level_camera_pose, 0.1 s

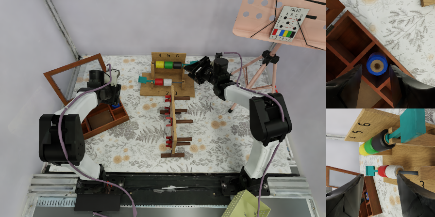R 131 734 635, -51 32 80, 48 88 -4, 49. L -238 812 518, 18 78 60, 96 0 -28, 44. Camera 896, 1 87 50, 100 -1 0
R533683409449532580548588496049 L440703379518578560596500472044

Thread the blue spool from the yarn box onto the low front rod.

R533684409449532580548588496050 L441704380518577561596500471045
